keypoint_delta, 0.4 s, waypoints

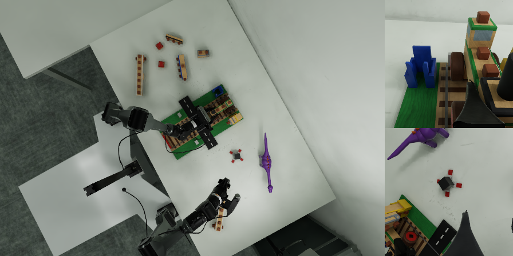R 154 1135 -215, 42 86 28, -35 44 -83, 47. L 120 1258 136, 80 34 49, 53 0 -85, 32. Camera 1331, 0 100 4, 100 0 0

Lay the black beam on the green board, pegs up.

R500500500501498504499502496 L501503502508499489491498514
